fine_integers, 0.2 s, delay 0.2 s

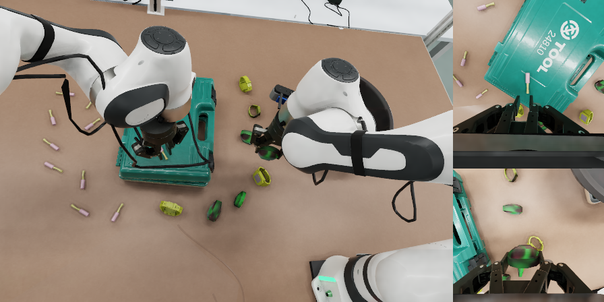R 334 -282 134, -1 0 -100, -28 -96 0, 60. L 318 -1 147, -1 -10 -99, 48 -87 8, 23. Camera -1 -2 851, 42 -20 -89, -6 -98 20
33433,-28248,13432,-31085,4407,220,6034,31849,-93,14725,29510,7586,-605,2322

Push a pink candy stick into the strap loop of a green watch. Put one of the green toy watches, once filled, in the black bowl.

33406,-28238,13435,-31084,4404,231,2065,32106,-688,10737,29511,7593,-560,2340
